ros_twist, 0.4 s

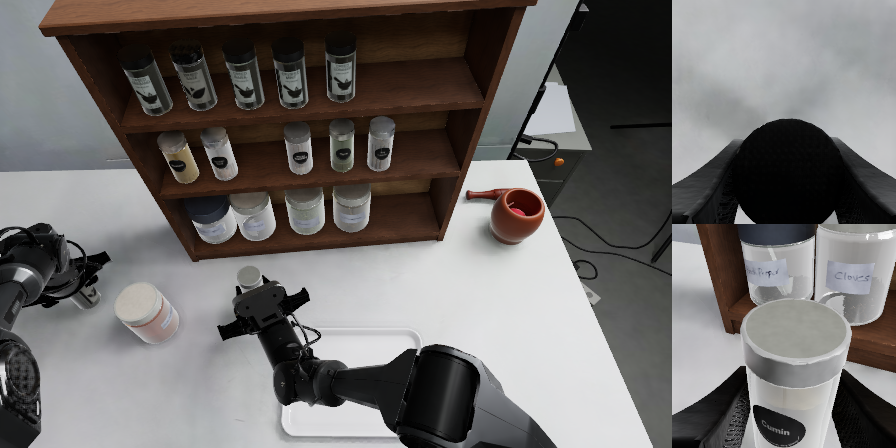R 361 145 98, 86 42 -29, 42 -91 -7, 42. L 394 485 99, 36 30 -88, 57 -82 -4, 42. Camera 9 -3 778, 58 -2 -81, -6 -100 -2

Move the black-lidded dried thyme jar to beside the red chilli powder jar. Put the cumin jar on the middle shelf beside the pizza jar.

right_twist: {linear: {x: 0.059, y: -0.028, z: 0.111}, angular: {x: 0.01, y: 0.18, z: 0.53}}
right_gripper: {position: 0.000}
left_twist: {linear: {x: -0.128, y: -0.051, z: 0.008}, angular: {x: 0.03, y: -0.01, z: -0.24}}
left_gripper: {position: 0.000}
